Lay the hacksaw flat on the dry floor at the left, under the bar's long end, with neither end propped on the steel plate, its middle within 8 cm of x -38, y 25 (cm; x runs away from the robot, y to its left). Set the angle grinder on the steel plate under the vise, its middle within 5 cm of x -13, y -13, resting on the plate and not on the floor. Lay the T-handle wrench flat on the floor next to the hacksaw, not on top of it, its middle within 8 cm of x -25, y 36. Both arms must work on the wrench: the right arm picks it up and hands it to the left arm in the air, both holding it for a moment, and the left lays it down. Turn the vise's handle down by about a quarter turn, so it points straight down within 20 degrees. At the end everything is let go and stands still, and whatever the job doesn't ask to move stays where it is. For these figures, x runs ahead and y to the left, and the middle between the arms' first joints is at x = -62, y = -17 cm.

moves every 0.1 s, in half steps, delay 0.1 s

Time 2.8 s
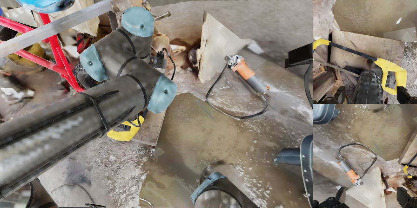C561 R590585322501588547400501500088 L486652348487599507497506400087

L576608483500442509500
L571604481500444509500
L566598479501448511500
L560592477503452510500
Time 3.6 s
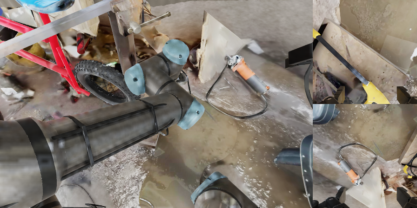C561 R590585322501588547400501500088 L501675343478597500538509408087

L531550485504474507500
L523540489503480505500
L518528491502486504500
L511518495501492502500
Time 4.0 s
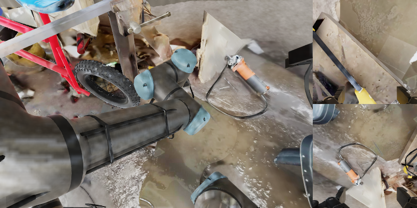C561 R590585322501588547400501500088 L505680341475597499547511412087

L507510496
L504506498
L504504500
hold
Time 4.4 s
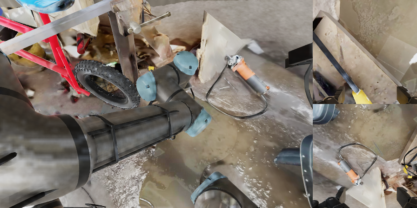C561 R590585322501588547400501500088 L505682341475597499548511413087

hold
hold
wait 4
L492504506498490501493
L486510513496482502493
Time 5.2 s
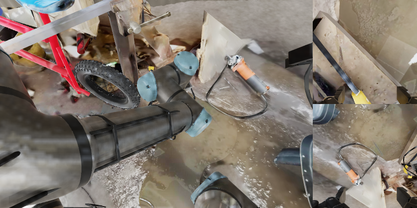C561 R590585322501588547400501500088 L506682341475597499548511413087

L481514520495474503487
L476518525495470503487
L476520527493468504484
L476520529493466504487
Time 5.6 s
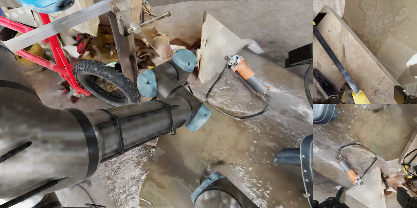C561 R590585322501588547400501500088 L504684344475597494557510419077

L476522529493466504485
L476522529494464505487
L475522530494466505485
L476522527494466505487
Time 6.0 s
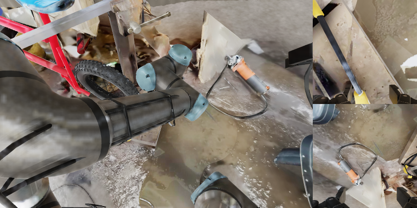C561 R590585322501588547400501500088 L501686347474596488568509427064

L480516523495474503490
L481516520495474503487
L483514520495476503491
L484514517496478502494
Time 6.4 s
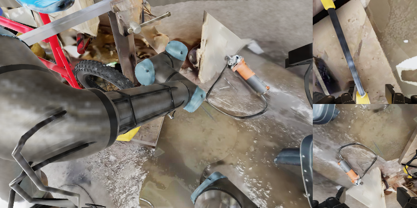C561 R590585322501588547400501500088 L499688350475595483576508435054

L484514517496478502494
L484512517496480502500
L486512516496480502500
L486510516496482502500
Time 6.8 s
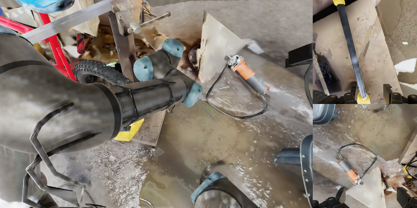C561 R590585322501588547400501500088 L497690352476595479581508442048

L486510513496484502500
L488510512496486502500
L489508510496486502500
L489508510496488502500
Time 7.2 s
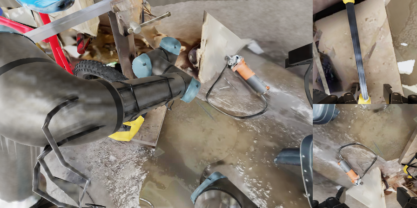C561 R590585322501588547400501500088 L496691354477594476585508448048

L491508509496488502500
L491506509496490502500
L492506506498490501500
L492506506498492501500
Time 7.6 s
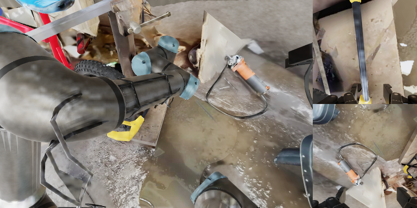C561 R590585322501588547400501500088 L495692355477594474587507451048

L494504505498492501500
L494504505498492501500
L494504505498492501500
L494504505498492501500
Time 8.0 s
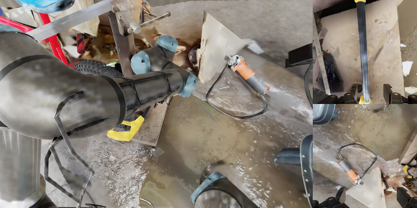C561 R590585322501588547400501500088 L495692356478594473589507454048

L494504505498494501500
L494504505498494501500
L494504505498494501500
L494504505498494501500
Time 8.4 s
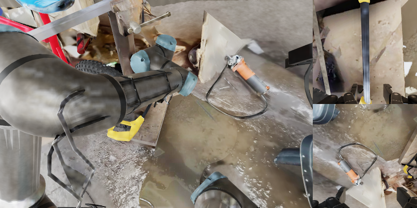C561 R590585322501588547400501500088 L495693356479594472590507456048

L494506505498492501500
L493504504498494501500
L495504503
L496502500
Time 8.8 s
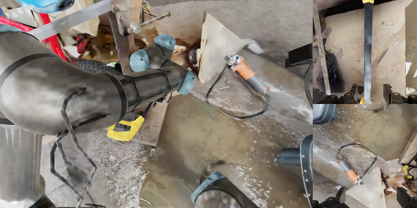C561 R590585322501588547400501500088 L494693357479593471591507459048

L496502500
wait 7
L497508499
L493516499
L492524497
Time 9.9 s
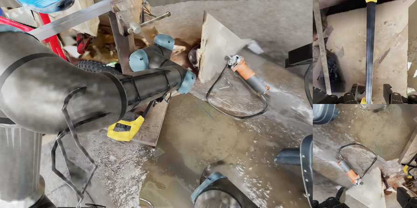C561 R590585322501588547400501500088 L493694357479593470591507459048

L491528495
L493530495
L494532496
L494532496
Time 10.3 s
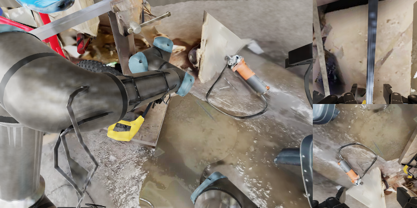C561 R590585322501588547400501500088 L492697356479593470591507459048

L496532495
L496526497501502502460
L498520496501502502460
L499512498500502500460
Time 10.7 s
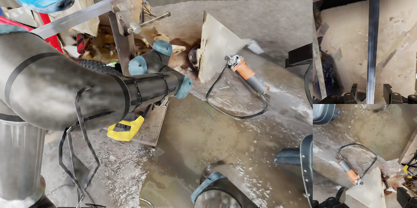C561 R590585322501588547400501500088 L492700356479593470591508459048

L500508500
L502504499500502500463
L500502500500500500478
L508496494500500500479
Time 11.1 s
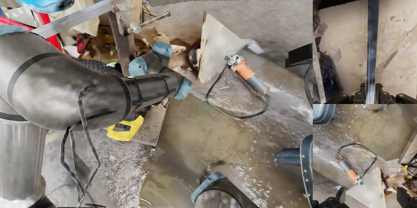C561 R590585322501588547400501500088 L492701356479593470591508459021

L514490487500500500479
L523488480500500500479
L531486472
L533484468
L536486469
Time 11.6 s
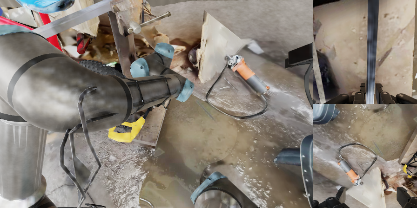C561 R590585322501588547400501500088 L494700353478593470591508459021

L535486467
L535488467
L535488467
L538488468
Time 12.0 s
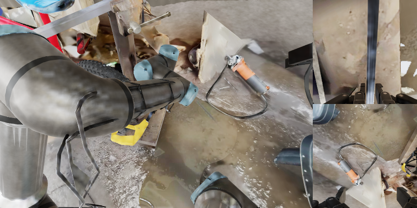C561 R590585322501588547400501500088 L498700349478593470591508459021

L538486468
L536486469
L528486475
L527482478
